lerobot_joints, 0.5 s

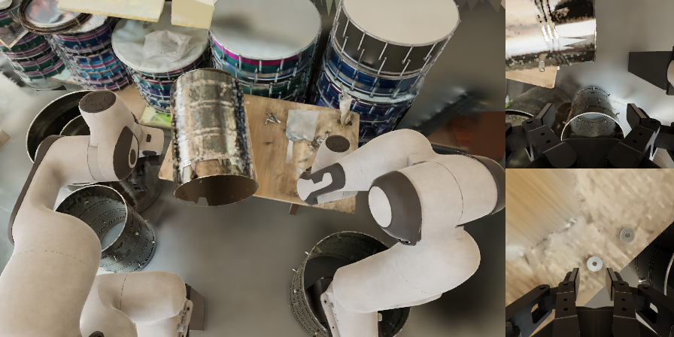R joints 4 3 6 -160 0 163 25, 370 -240 51, -1 0 -100, -87 -49 1, 32. L joints 0 -41 0 -153 0 113 46, 335 307 316, 2 0 -100, -100 0 -2, 85. Camera -87 30 1123, 46 -3 -88, -5 -100 1
{"right_j1.pos": 3.8, "right_j2.pos": 3.2, "right_j3.pos": 5.9, "right_j4.pos": -160.1, "right_j5.pos": 0.4, "right_j6.pos": 162.7, "right_j7.pos": 25.1, "right_grip.pos": 38, "left_j1.pos": 0.4, "left_j2.pos": -40.9, "left_j3.pos": 0.0, "left_j4.pos": -152.6, "left_j5.pos": -0.1, "left_j6.pos": 112.7, "left_j7.pos": 45.8, "left_grip.pos": 100}

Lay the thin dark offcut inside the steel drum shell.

{"right_j1.pos": 7.6, "right_j2.pos": 14.9, "right_j3.pos": 8.0, "right_j4.pos": -136.1, "right_j5.pos": -2.8, "right_j6.pos": 150.7, "right_j7.pos": 48.3, "right_grip.pos": 37, "left_j1.pos": 0.4, "left_j2.pos": -40.9, "left_j3.pos": 0.0, "left_j4.pos": -152.6, "left_j5.pos": -0.1, "left_j6.pos": 112.7, "left_j7.pos": 45.8, "left_grip.pos": 100}
